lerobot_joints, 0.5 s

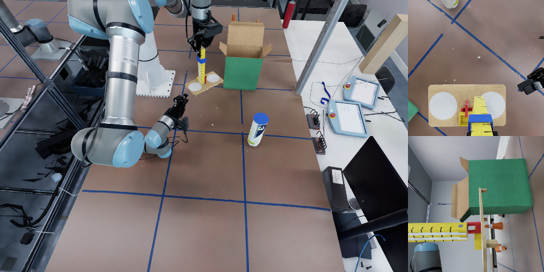R joints 9 -100 88 55 73 96, 269 -345 208, 39 92 0, 0 0 -100, 35. L joints -25 -185 -73 -56 -108 -22, 346 -241 406, -1 0 -100, -78 -63 1, 23. Camera 421 -1128 995, -4 57 -82, 100 7 0
{"right_j1.pos": 9.2, "right_j2.pos": -100.2, "right_j3.pos": 87.7, "right_j4.pos": 54.6, "right_j5.pos": 72.8, "right_j6.pos": 95.8, "right_grip.pos": 40, "left_j1.pos": -24.6, "left_j2.pos": -184.8, "left_j3.pos": -72.9, "left_j4.pos": -55.5, "left_j5.pos": -107.6, "left_j6.pos": -21.7, "left_grip.pos": 26}

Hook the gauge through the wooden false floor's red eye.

{"right_j1.pos": 8.4, "right_j2.pos": -101.2, "right_j3.pos": 87.7, "right_j4.pos": 55.6, "right_j5.pos": 72.4, "right_j6.pos": 95.4, "right_grip.pos": 40, "left_j1.pos": -29.3, "left_j2.pos": -185.9, "left_j3.pos": -72.5, "left_j4.pos": -53.6, "left_j5.pos": -110.7, "left_j6.pos": -10.6, "left_grip.pos": 0}
